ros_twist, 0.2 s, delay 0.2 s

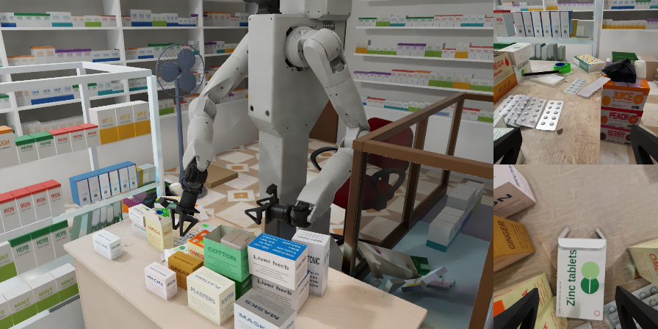R 612 192 125, 41 8 -91, -4 -99 -10, 65. L 302 206 137, 43 -90 -8, -90 -43 0, 88. Base. Head 0 66. Camera 1054 1336 813, -51 -79 -34, -84 54 0

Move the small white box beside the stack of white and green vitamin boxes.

right_twist: {linear: {x: 0.031, y: 0.003, z: -0.074}, angular: {x: 0.18, y: 0.22, z: 0.00}}
right_gripper: {position: 0.084}
left_twist: {linear: {x: 0.000, y: 0.000, z: 0.000}, angular: {x: 0.00, y: 0.00, z: 0.00}}
left_gripper: {position: 0.090}
cmd_vel: {linear: {x: 0.000, y: 0.000}, angular: {z: 0.00}}
head: {pan: 0.00, tilt: 0.00}
